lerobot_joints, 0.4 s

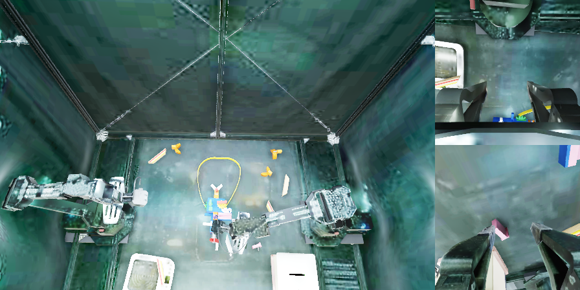R joints 10 14 12 1 73 24, -71 -110 89, 3 -18 -98, 97 -23 7, 38. L joints -3 -44 26 1 102 -4, 2 336 276, 1 -9 -100, 100 2 1, 51. Camera -226 20 1231, 44 -2 -90, 1 -100 2
{"right_j1.pos": 9.6, "right_j2.pos": 14.0, "right_j3.pos": 11.6, "right_j4.pos": 0.6, "right_j5.pos": 73.1, "right_j6.pos": 24.3, "right_grip.pos": 74, "left_j1.pos": -3.0, "left_j2.pos": -43.9, "left_j3.pos": 26.4, "left_j4.pos": 1.0, "left_j5.pos": 102.3, "left_j6.pos": -4.1, "left_grip.pos": 98}

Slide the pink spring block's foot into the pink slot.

{"right_j1.pos": 13.9, "right_j2.pos": 13.1, "right_j3.pos": 15.1, "right_j4.pos": 1.2, "right_j5.pos": 73.2, "right_j6.pos": 10.7, "right_grip.pos": 76, "left_j1.pos": -3.0, "left_j2.pos": -43.9, "left_j3.pos": 26.4, "left_j4.pos": 1.0, "left_j5.pos": 102.3, "left_j6.pos": -4.1, "left_grip.pos": 100}
